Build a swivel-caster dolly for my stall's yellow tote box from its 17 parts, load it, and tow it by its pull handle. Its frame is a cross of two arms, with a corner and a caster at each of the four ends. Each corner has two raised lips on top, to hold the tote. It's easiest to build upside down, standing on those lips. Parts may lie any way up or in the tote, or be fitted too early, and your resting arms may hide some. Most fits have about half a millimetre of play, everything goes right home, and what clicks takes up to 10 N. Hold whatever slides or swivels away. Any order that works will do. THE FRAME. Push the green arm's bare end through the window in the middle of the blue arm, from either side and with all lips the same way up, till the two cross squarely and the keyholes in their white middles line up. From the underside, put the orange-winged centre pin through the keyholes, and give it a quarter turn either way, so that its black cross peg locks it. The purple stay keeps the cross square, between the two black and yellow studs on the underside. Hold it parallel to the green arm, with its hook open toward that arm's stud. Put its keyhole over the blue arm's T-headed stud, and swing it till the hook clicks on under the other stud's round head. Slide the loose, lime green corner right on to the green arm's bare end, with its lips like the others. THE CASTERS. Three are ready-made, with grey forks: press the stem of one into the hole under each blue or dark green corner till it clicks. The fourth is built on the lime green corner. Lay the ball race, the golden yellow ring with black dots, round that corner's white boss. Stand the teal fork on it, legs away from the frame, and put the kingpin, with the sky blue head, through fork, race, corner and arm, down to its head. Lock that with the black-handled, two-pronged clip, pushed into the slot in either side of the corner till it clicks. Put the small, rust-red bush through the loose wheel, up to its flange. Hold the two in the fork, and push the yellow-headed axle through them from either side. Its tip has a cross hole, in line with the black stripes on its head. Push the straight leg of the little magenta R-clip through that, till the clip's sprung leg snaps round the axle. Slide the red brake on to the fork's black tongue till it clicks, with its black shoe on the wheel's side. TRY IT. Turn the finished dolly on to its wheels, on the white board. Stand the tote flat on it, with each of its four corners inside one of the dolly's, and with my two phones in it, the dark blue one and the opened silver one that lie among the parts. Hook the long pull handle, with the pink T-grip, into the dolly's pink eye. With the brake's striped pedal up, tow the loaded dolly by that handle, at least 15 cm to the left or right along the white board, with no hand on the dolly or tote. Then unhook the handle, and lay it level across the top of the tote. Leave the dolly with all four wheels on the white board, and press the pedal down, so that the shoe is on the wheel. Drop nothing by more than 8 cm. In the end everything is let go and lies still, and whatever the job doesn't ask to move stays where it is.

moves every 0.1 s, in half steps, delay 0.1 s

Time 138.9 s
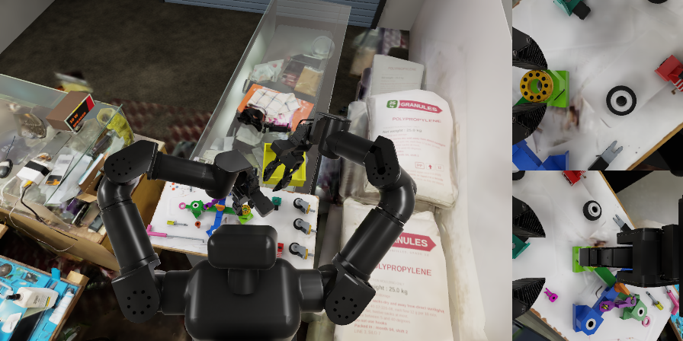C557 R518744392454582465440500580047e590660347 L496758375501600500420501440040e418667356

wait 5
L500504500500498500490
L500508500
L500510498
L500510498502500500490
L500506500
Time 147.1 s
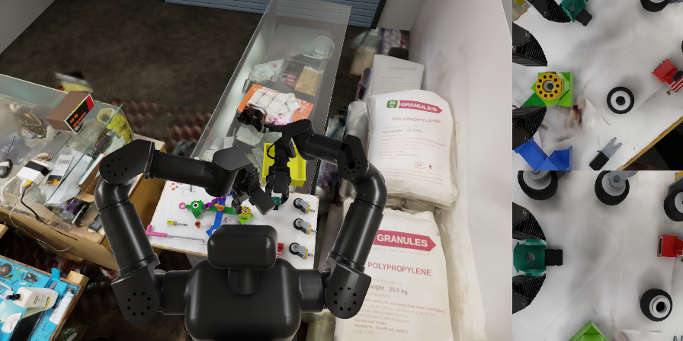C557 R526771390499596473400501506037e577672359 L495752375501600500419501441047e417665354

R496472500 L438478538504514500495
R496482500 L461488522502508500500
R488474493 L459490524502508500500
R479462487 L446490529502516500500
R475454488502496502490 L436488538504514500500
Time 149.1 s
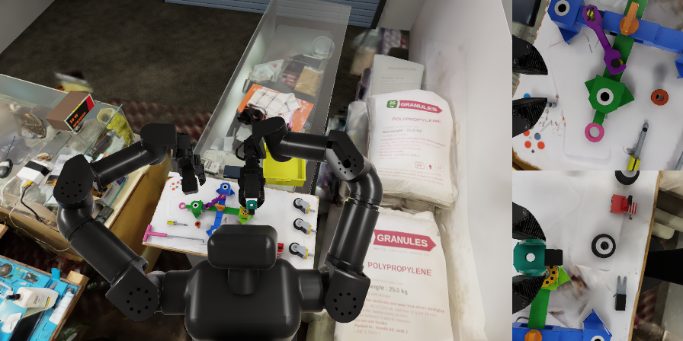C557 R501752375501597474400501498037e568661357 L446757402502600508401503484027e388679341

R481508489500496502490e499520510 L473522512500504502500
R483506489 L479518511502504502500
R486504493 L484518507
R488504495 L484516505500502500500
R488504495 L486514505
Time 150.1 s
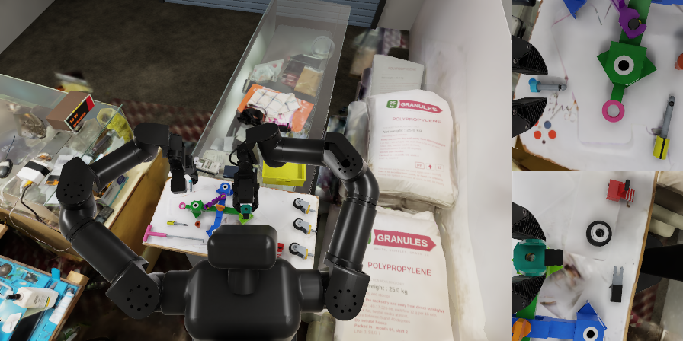C557 R497755373501597474400500496037e567665359 L439762406502600509401503490027e387682342

R496498498 L498506498
R496498498 L498506498
R496498500 L498504498
R496498500 L498504498
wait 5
R498506500502498500490
R498512498506498500490
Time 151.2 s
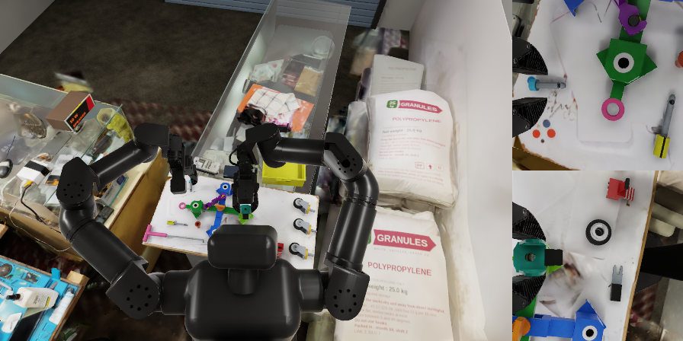C557 R496756373501597475400500496037e567665359 L439763406502600509401503490027e387683342

R498510496
R502506498
R502508502
R502508500e506514504
R502506500e508512504
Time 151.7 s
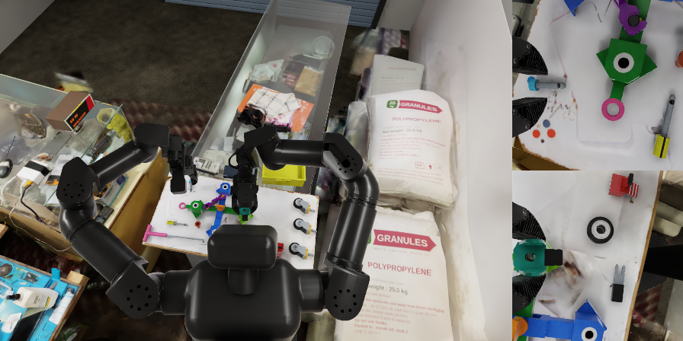C557 R496758372501597477400500495037e568665359 L439763406502600509401503490027e387683342

hold
hold
R504502500
R504502500
R500500500
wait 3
R502500500
R504500500502500500490
hold
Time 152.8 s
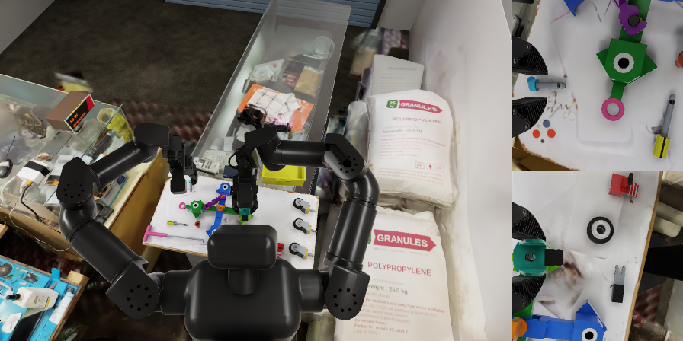C557 R496758372501597477400500495037e568666360 L439763406502600509401503490027e387683342

hold
hold
hold
R500500500500500500514
R500500500500500500509
R500500500500500500507
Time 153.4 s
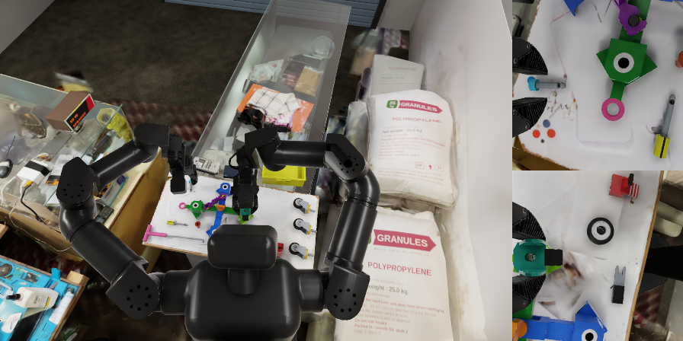C557 R496758372501597478400500495041e569666359 L439763406502600509401503490027e387683342

hold
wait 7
R500488502 L502522502
R500478506 L502542502
R500480506 L500534498
R500476508 L500520500498502502500
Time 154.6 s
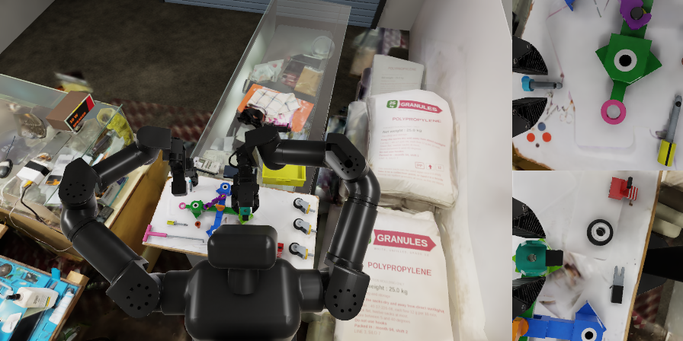C557 R496755373501597478400500495045e569665359 L439768406502600509401503490027e388684342

R500472508 L502514502
R497472510e510504501 L500514502
R500476506e510508501 L500512502
R498484504 L500508502
R498486504 L500506502
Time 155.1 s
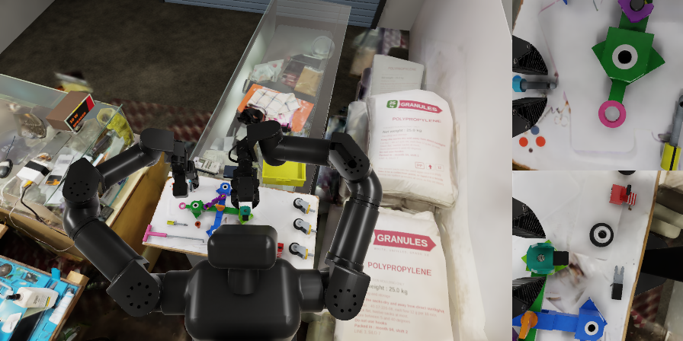C557 R496749374501597478400500495045e570665359 L439771406501600508400502491027e388686343

R500486504 L500504502
R500484504 L500504502
R500484506 L500504502
R500488504
R500494502 L500502502500500500473
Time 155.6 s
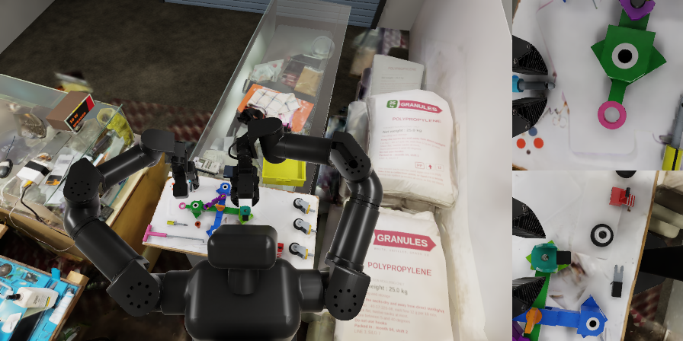C557 R496746375501597478400500495045e570665358 L439772406501600508400502491027e389686343

Re506508502 L500500502500500500473
Re506508502 L500500500500500500481
L500500500500500500491
L500500500500500500491
L500500500500500500491
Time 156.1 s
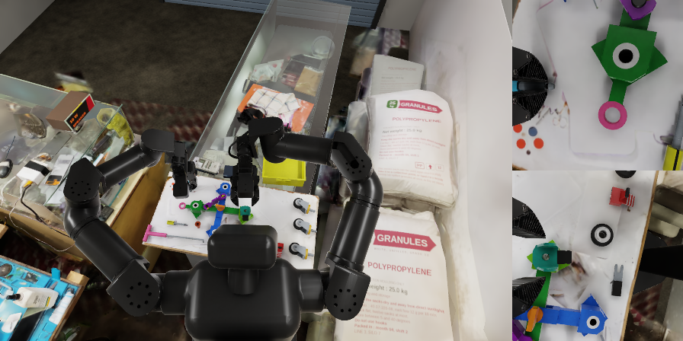C557 R496746375501597477400500495045e571665358 L439772407501600508400502491009e388686343

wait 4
R501490510498516500500 L508474498504502498491
R503482518498530502500 L516446495508506496491
R507476522498534502495 L538444494519514491491
R505478520496536500495 L555458491527520490491
R505478520496536500493 L559466483529522490491
R505478520496534502495e521496491 L561464484529522490491
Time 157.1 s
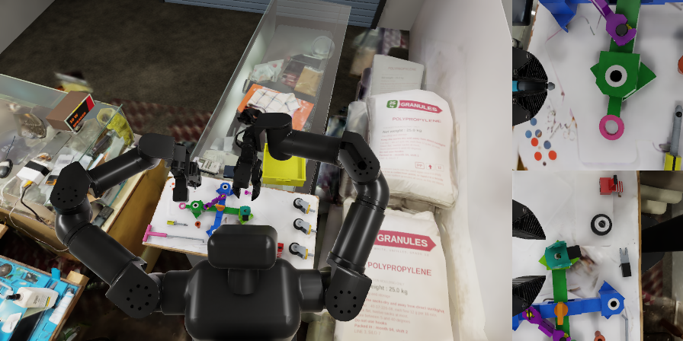C557 R497741380493597475403499526040e574663356 L448762405510596525400509504009e384684338

R505476520494534502495e518500493 L561464484529520492491
R503476518492534502500 L561464482528520494491
R503476520492536500495 L561464482530520494491
R505474522492536500500 L559466483530520494491
R505476522492534500494 L559468482530520496491
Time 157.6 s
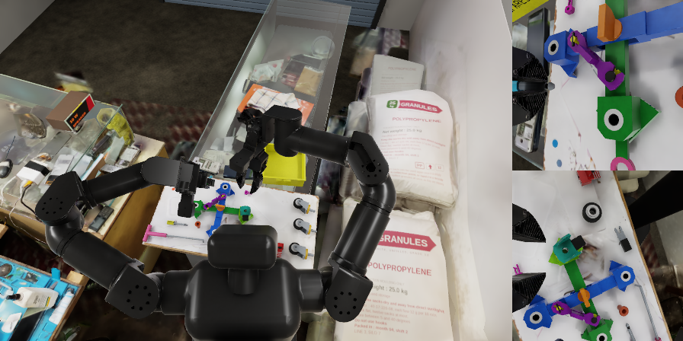C557 R498735385484595472417502555034e578661354 L463754402521586547404510525009e379685332

R505478524492534500500 L559468480530518496491e492518494
R505476524492534500500 L561468478530518496491e496520500
R505476524490536499500 L561468480530518498491
R505476524490536499500e504502498 L559468480532516500491
R505478524490534499500e502502500 L559468480532516500491
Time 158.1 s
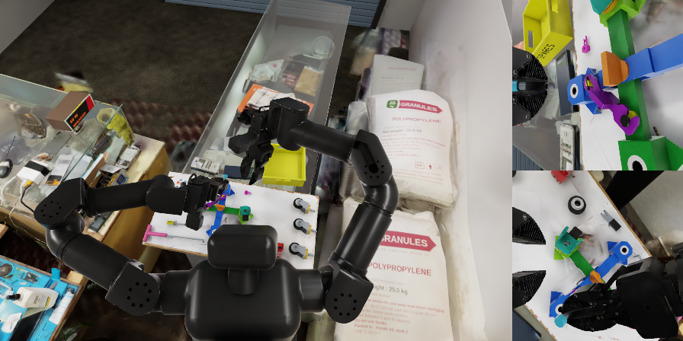C557 R499730390477593471436508577030e578659353 L477746399530570565408503540009e379688332

R501476518490530501500 L555474477528514500491
R503480518490526499500 L547480483524512499491
R501484516492520500500 L539486484518510501491
R500492508496510500500 L521494489510504501491
R500494506496510500500 L517494491508504500491
